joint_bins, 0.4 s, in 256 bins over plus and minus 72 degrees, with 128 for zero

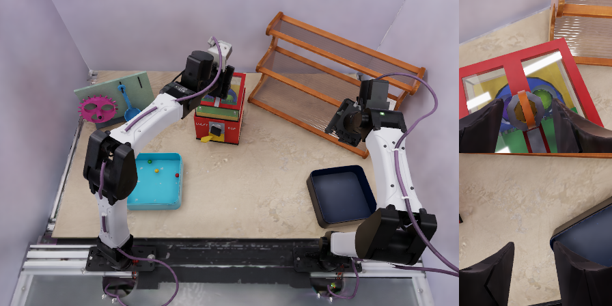R joints -7 78 74 -52 -3 25, 327 -324 218, 57 -3 -82, -43 -86 -27, 44. L joints -31 113 99 -12 -3 -1, 504 18 235, 80 -41 -44, -46 -89 0, 53. Camera -155 3 963, 48 -2 -88, 0 -100 2

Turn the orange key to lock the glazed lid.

130 127 126 136 122 124 129 128 125 125 128 128 128 151
